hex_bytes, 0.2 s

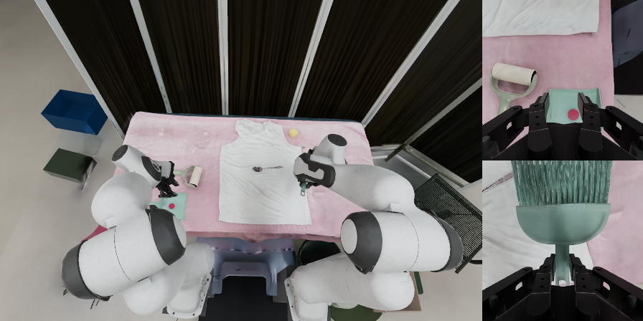R 315 1022 470, -11 99 -8, 96 9 -28, 19. L -273 1007 436, 36 93 1, 0 1 -100, 40. Camera 1164, 2 86 50, 100 -2 0

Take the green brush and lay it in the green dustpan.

7DF6B57F582E7EE94FFF08AD7BF7C57F98A67F886E
